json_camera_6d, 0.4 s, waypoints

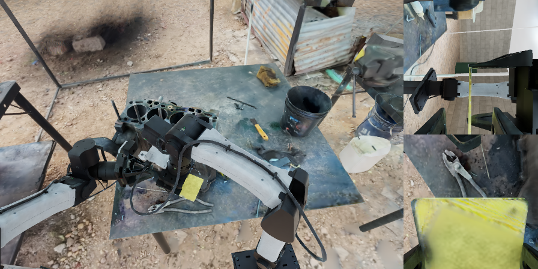R -78 133 630, -19 56 81, 37 -72 59, 76. L -163 112 653, 100 2 9, 8 -63 -77, 38. Camera 799, 0 -64 -77
{"right": {"position": [-0.078, 0.133, 0.630], "rotation": [-0.909, -0.412, 0.068, 0.369, -0.719, 0.588], "gripper": 0.076}, "left": {"position": [-0.163, 0.112, 0.653], "rotation": [-0.044, -0.778, 0.627, 0.084, -0.628, -0.773], "gripper": 0.038}}

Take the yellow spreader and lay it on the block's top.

{"right": {"position": [-0.079, 0.133, 0.630], "rotation": [-0.909, -0.411, 0.068, 0.369, -0.719, 0.589], "gripper": 0.071}, "left": {"position": [-0.122, 0.116, 0.653], "rotation": [-0.048, -0.787, 0.615, 0.077, -0.616, -0.784], "gripper": 0.038}}
